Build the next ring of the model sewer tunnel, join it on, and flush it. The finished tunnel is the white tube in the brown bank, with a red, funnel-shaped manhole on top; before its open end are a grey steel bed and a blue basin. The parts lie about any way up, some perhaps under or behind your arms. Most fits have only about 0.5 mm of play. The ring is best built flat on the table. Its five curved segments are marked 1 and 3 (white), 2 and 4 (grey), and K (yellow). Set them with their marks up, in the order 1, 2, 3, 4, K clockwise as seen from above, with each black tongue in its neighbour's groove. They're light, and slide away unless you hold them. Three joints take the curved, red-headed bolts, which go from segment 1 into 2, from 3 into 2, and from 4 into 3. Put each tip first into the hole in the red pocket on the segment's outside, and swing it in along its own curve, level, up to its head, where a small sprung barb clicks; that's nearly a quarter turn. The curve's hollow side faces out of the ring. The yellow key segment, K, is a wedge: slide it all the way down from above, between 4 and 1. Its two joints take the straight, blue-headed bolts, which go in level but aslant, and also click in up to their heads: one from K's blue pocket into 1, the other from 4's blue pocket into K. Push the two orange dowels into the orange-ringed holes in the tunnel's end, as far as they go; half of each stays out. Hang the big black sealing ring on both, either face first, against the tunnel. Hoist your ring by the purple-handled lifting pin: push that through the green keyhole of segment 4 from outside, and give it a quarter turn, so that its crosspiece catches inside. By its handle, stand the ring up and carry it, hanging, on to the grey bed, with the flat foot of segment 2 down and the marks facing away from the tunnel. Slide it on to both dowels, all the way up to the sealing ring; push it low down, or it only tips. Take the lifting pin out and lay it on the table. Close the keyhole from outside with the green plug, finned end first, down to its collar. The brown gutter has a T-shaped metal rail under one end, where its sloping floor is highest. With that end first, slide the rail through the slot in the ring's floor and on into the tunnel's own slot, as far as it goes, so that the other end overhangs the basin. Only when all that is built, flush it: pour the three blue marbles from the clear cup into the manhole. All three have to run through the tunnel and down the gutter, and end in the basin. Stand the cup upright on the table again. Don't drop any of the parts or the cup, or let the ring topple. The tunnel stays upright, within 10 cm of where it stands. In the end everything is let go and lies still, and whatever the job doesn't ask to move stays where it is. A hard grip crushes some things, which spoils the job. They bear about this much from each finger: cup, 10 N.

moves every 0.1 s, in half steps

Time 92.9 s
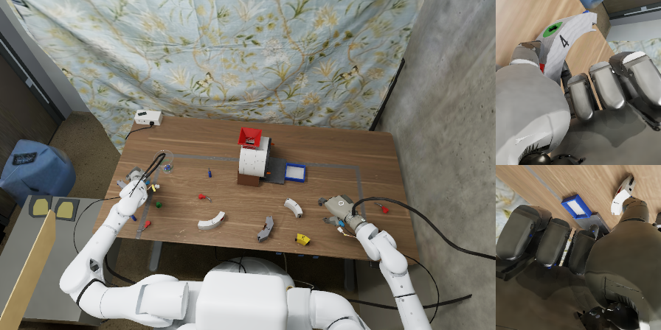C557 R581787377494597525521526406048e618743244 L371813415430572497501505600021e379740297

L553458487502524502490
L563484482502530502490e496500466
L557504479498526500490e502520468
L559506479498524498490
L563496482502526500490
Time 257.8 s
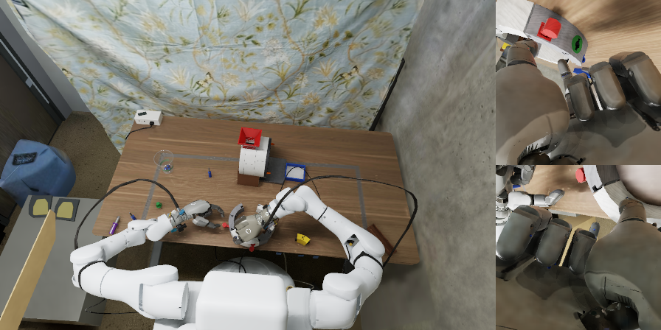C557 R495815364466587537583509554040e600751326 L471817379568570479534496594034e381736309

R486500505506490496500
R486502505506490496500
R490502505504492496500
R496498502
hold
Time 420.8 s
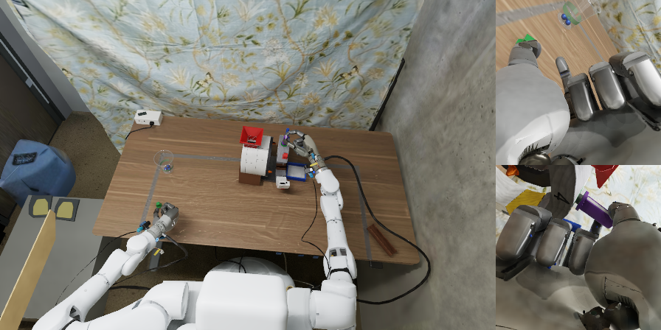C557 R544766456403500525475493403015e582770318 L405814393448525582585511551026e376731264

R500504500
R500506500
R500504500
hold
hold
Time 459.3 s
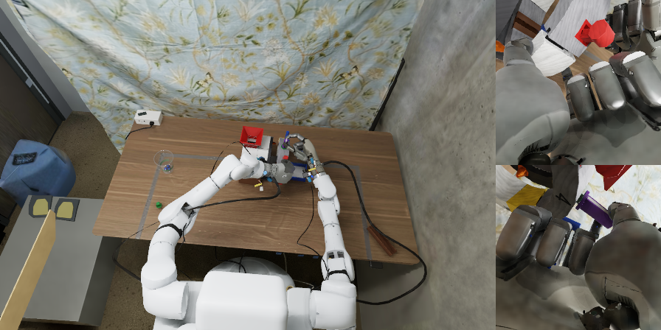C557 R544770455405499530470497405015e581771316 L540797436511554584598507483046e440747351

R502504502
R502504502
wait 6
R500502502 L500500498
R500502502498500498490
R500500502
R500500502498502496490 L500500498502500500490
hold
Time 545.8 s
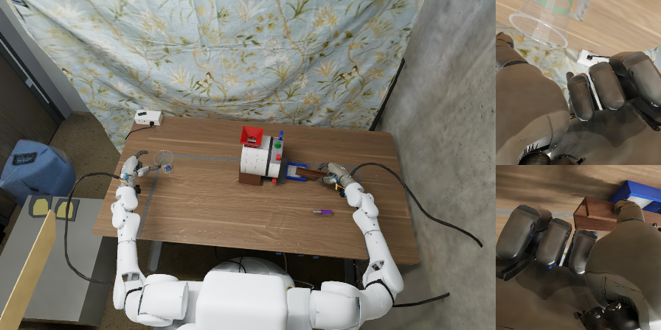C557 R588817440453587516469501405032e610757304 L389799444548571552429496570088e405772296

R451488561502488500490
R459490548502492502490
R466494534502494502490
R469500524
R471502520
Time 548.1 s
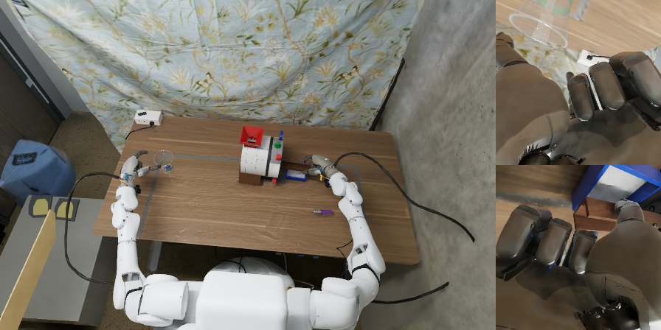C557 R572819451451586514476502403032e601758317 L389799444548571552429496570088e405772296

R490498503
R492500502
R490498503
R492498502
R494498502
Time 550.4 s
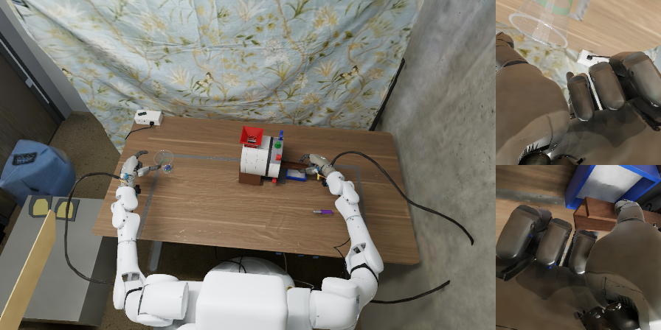C557 R569819452452586514475502403032e600759318 L389799444548571552429496570088e405772296

R490498499
R490498501
R492498500
R494498500
R496498500
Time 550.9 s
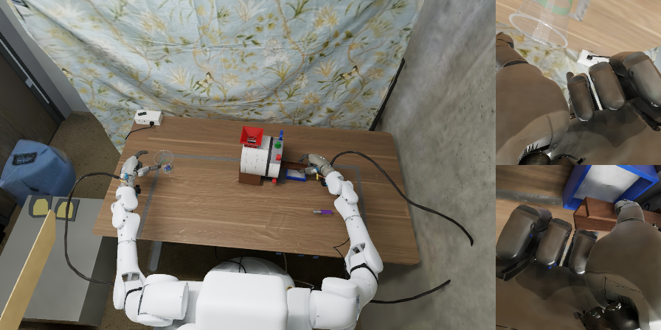C557 R568819452452586514476502403032e599759318 L389799444548571552429496570088e405772296

R496498500
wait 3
R496500498502498502490
hold
R498504498502500502490
R494504500502500504490
R492504500
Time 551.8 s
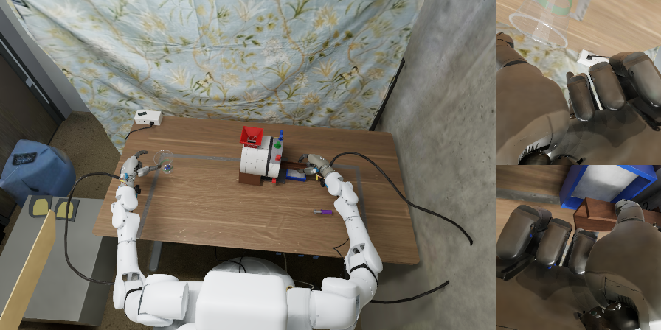C557 R567819452450585515476503403032e599760318 L389799444548571552429496570088e405772296

R490502501
R488500501
R488500501
R488500501
R486500501
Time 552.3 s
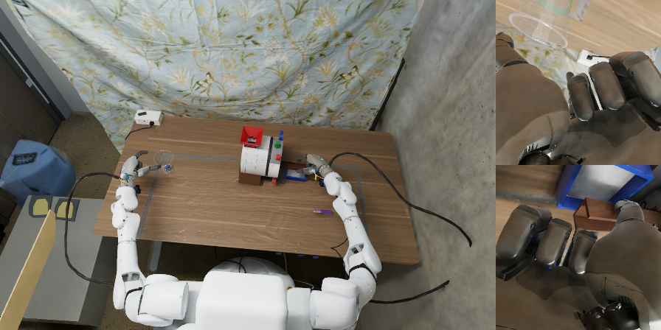C557 R566819452450585515476503403032e598760318 L389799444548571552429496570088e405772296

R486500501
R484500501
R486500501
R488500499
R488500499
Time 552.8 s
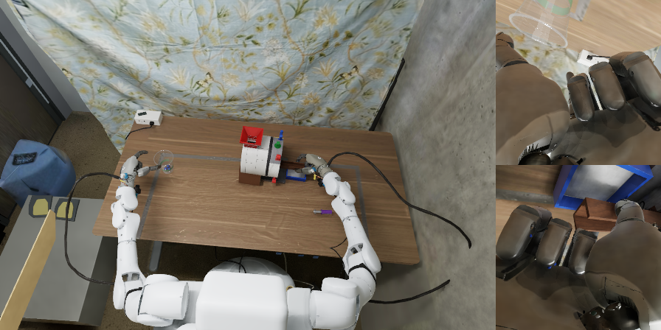C557 R565819452450585515475503403032e598760318 L389799444548571552429496570088e405772296

R490500499
R490500499
R492500498
R492500500
R492500500
R492500498
R492500498
R492500498
R494500498
R494500498
R494500498
R494500500
R494500500
R496500498
R496500498
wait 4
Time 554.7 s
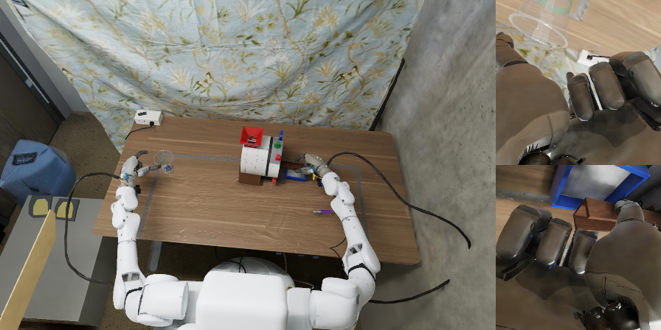C557 R564819452450585515476503403031e598760318 L389799444548571552429496570088e405772296

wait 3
R500500500
R496502500
R490502503
R486502503
R482502503
R482502503
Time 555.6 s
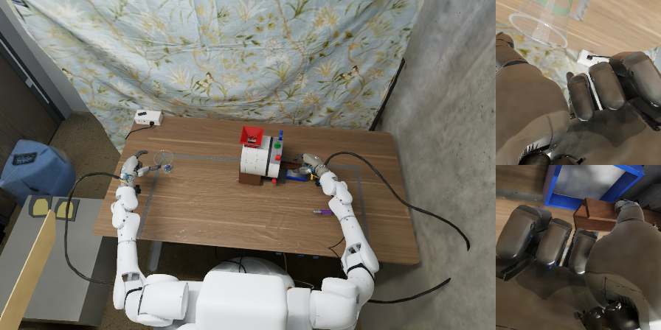C557 R560819452449585515477503403031e597761318 L389799444548571552429496570088e405772296

R486502503
R490502503
R492504502
R490502505
R490502505
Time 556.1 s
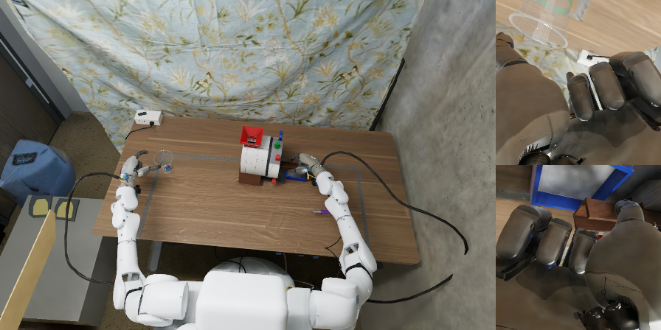C557 R556819453449585515477503403031e595762319 L389799444548571552429496570088e405772296

R490502505
R496502504
R504502502
R508502502
R508502502
R508502502
R508502502
R508502502
R506502502
R506502502
R506502502
R506502502
R506502502
R504502502
R504500502
R504500500
hold
R502500502
hold
R500500502
R498500502
R496500502
R492500502
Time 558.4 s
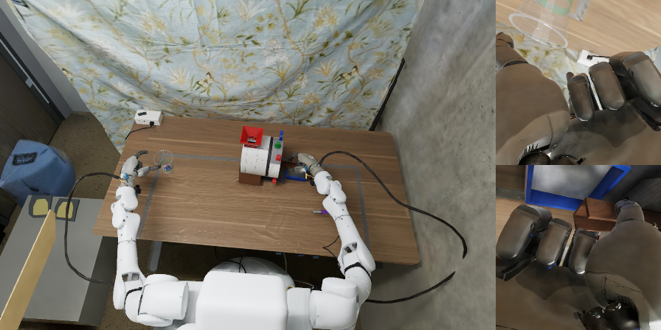C557 R555819453449585515476503403031e594762319 L389799444548571552429496570088e405772296

R490500503
R488500501
R488500501
R486500499
R486498499
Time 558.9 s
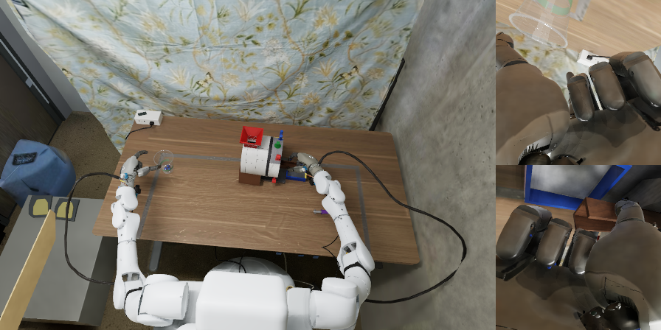C557 R555819454450585515476503403031e594762319 L389799444548571552429496570088e405772296

R488500499
R488500499
R488500499
R488498499
R490498499
R490500499
R490500499
R492498498
R492498498
R492498498
R492498498
R492498498
R492498498
R492498498
R492498498
R492498498
R494498498
R496498498
R498498498
R500498496
R502498496
R506496496502498502490
R510496497
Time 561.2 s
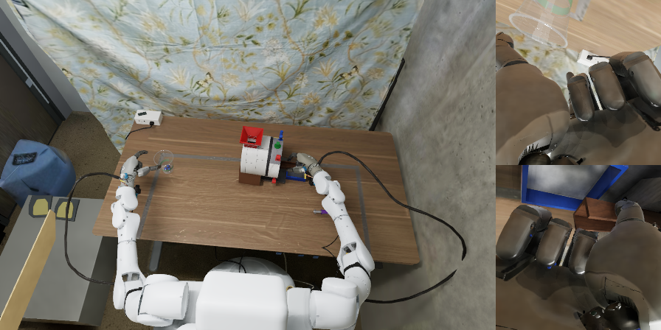C557 R554819454449585515477504403031e594762319 L389799444548571552429496570088e405772296

R510498499
R510498499
R508498500
R508498500
R508498500
R508498500
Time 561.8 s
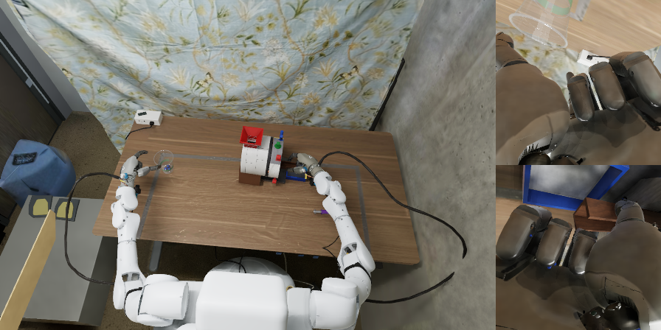C557 R555819453449585515477504403031e594762319 L389799444548571552429496570088e405772296

R506498500
R504498502
R504498502
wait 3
R502500502500502502490
R502502502
R502502502500500504490
R500502502500500506490
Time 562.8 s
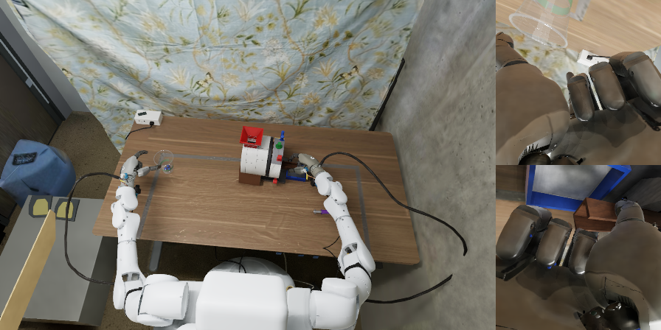C557 R556820453448584516477503403031e594762319 L389799444548571552429496570088e405772296

R498502502
R494502502
R492502500
R492500500
R490500501
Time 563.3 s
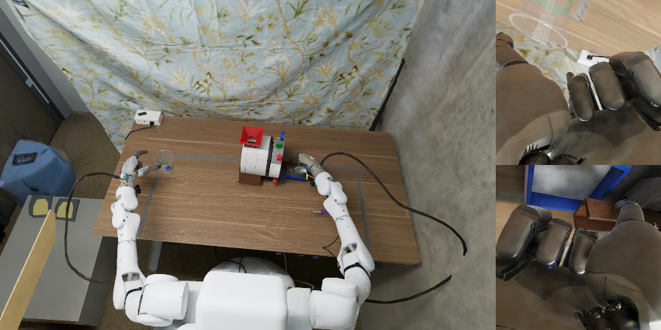C557 R555820454447583516476503403031e594762319 L389799444548571552429496570088e405772296

R488502501
R488502499
R488502499
R486502499
R488502499
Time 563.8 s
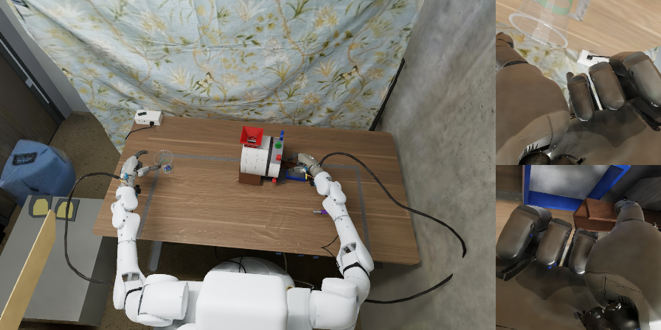C557 R555820454447583516475503403031e593762319 L389799444548571552429496570088e405772296

R488502499
R490502497
R490502497
R490502497
R490502497
R490502499
R490502499
R492502498
R492502496
R492502496
R492502498
R492500498
R492502496
R492502496
R494502496
R494502496500498504490
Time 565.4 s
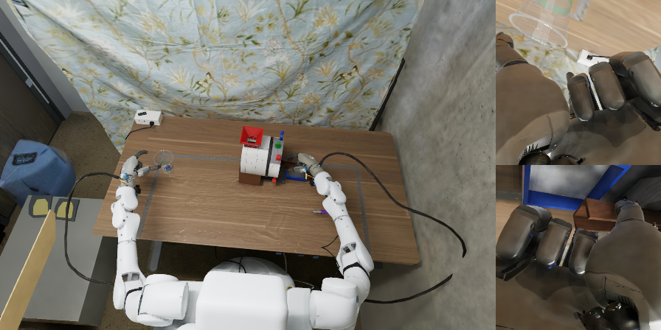C557 R555820454447583516476504403031e593762319 L389799444548571552429496570088e405772296

R496502496
R496502496
R496500496
R496500496
R496502494
R496500494
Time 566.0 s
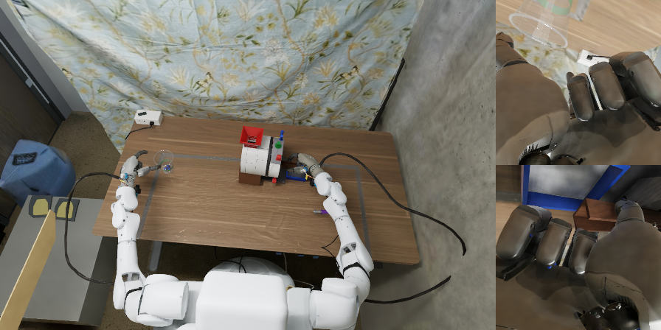C557 R554820454446582516476503403031e593763319 L389799444548571552429496570088e405772296

R496500494
hold
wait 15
R498502500
R494502500
R492502500
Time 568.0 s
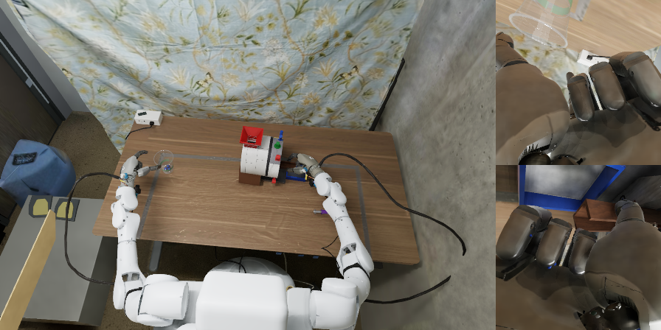C557 R554819453445582516476503403031e593763319 L389799444548571552429496570088e405772296

R490502501
R490502501
R488502501
R486502501
R486502501
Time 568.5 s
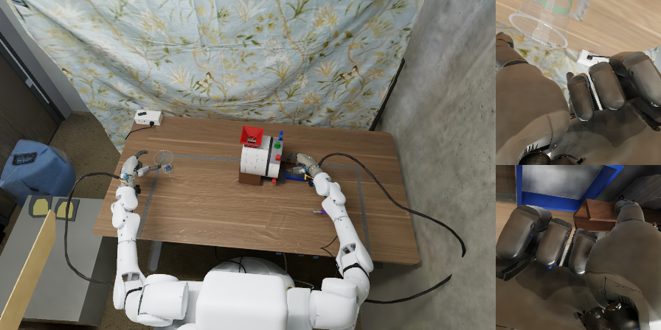C557 R553819454445582516476503403031e593763319 L389799444548571552429496570088e405772296

R486502501
R488502501
R490502501
R492502500
R492502500
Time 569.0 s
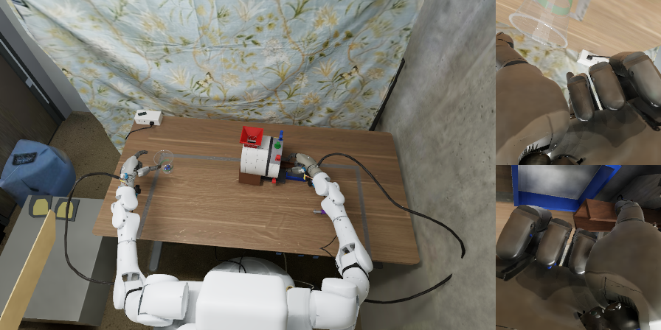C557 R552819454445582516476503403031e593763319 L389799444548571552429496570088e405772296

R494500500
R496500500
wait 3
R498500500
R496500500
R492500500
R490500501
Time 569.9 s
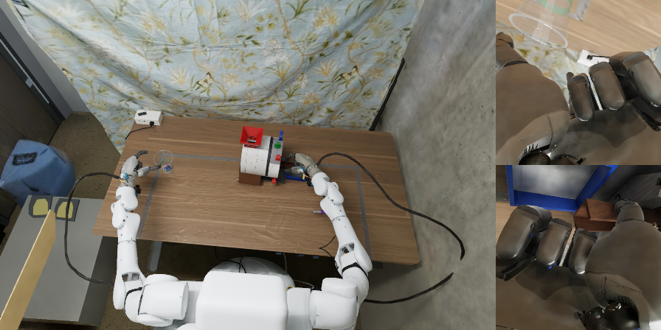C557 R551820454445582516476503403031e592763319 L389799444548571552429496570088e405772296

R488500501
R488500503
R488500503
R490500501
R494500500
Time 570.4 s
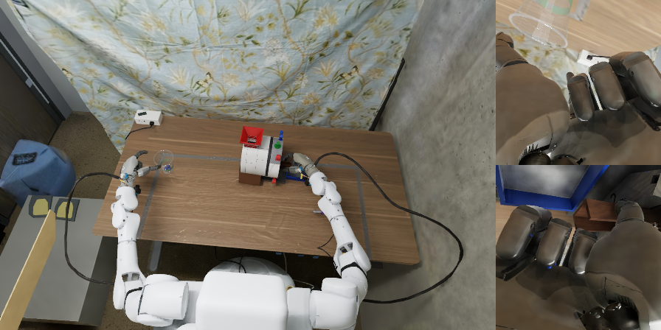C557 R549820454445582516476503403031e591764320 L389799444548571552429496570088e405772296

R494500500
R494500500
R494500500
R494500500
R492498500
R492498500
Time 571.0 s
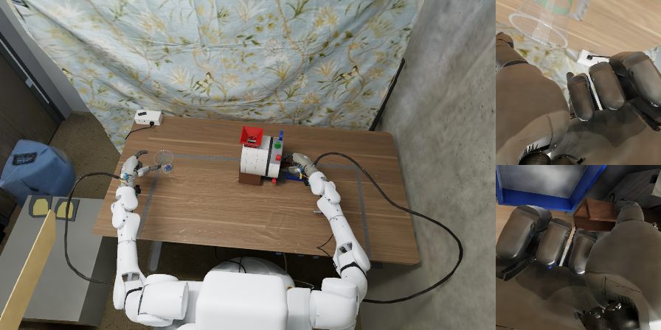C557 R548820454446582516476503403031e591764320 L389799444548571552429496570088e405772296

R492498500
R492500500
R492498500
R492498500
R492498500
R492498500
R492498500
R492498500
R492498500
R492498500
R492498500
R492498500
R494498500500500502514 L504510504498498500500
R496498500500500502513 L508522508
R494498500500500502523 L519540517500496498500
R498500500500500500513 L525554523500494498500
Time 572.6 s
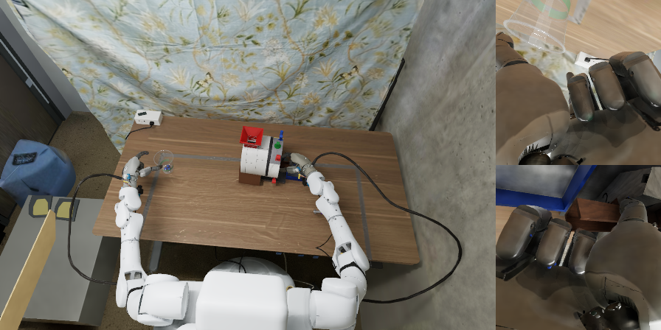C557 R545819454445582515477503403044e590764320 L390804446546571554427496568088e407773298

R510500503500502500508 L529558522498496500505
R516500503 L527552522500498500505
R518496501 L519542521
R520492499 L517542517
R528480496500502498500 L515538515
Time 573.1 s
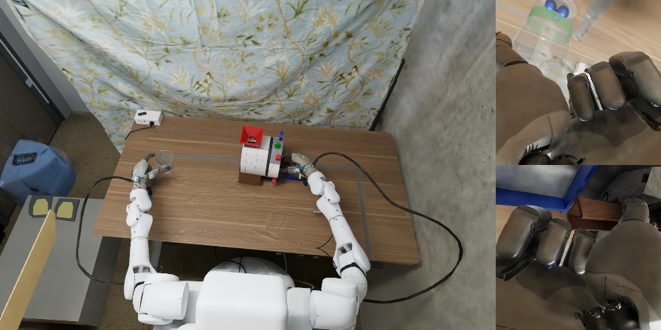C557 R547818453445582515477503403049e592764319 L395816451545570555425496566092e412774304

R534470496 L515538515
R546456491 L515536515
R551448485 L513534515
R555448479 L511526513
R549454477 L509518510
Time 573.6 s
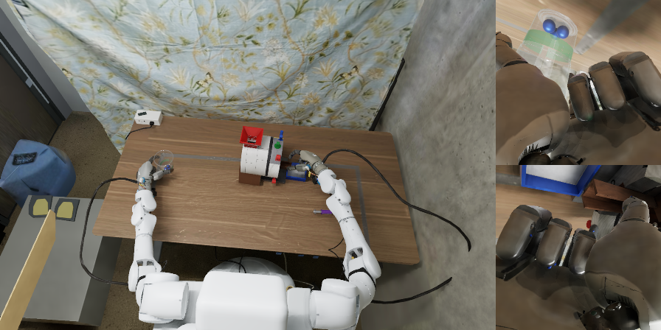C557 R556808450445582515477503403049e599762314 L397823454545571555425497566092e414773309

R541464480 L506512508
R527480488 L504508504
R524482493 L504506504
R522482491 L504506502
R524480493 L504506502
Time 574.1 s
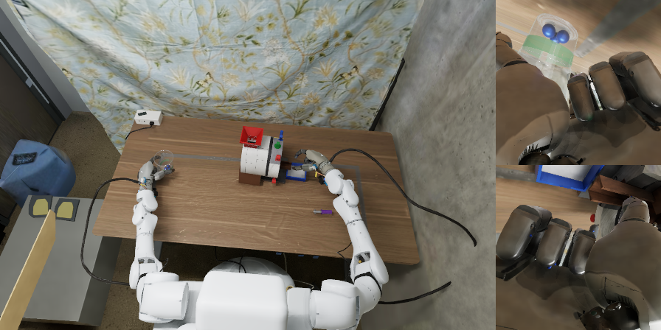C557 R561802446445582515477503403049e603761310 L398825455545570555425497566092e414773311

R522484493 L504504502
R518488493 L504504502
R516488495 L504504502
R516488495 L504504502
R516488495 L502504502
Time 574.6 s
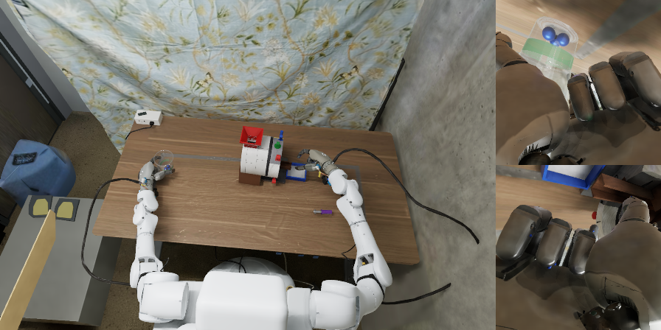C557 R563799445445582515477503403049e605760308 L398826455545570555425497566092e415773312

R514490497 L502502502
R510494499
R508496500
R506498500
R506500502
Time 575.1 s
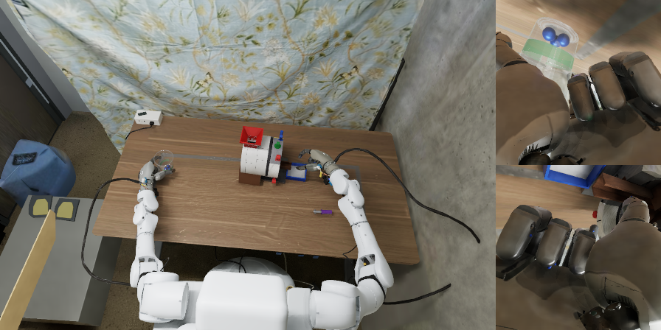C557 R564799444445582516477503403049e606760308 L398826455545571554425497567092e415773312

R506500502
R506498502
R506498502
R504500502
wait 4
R495494510502502506500
R489488523505504512500
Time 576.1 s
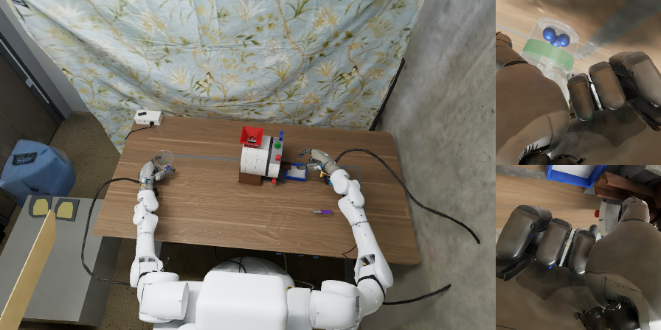C557 R565799445444581517475503403049e605760309 L399826455545571554425497567092e415773312

R476478541507508522483
R469470556508510528483
R465468562510510531479
R466464564510510531488
R467466562510510531484
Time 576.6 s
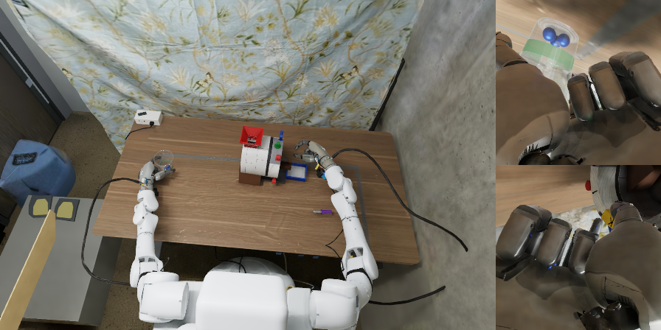C557 R558793459428564527466502406016e596763316 L399826455545571554425497567092e415773312

R469468558510510530490
R478478539505506520500
R476482529503504514495
R473482526505504512494
R473484522505504510500
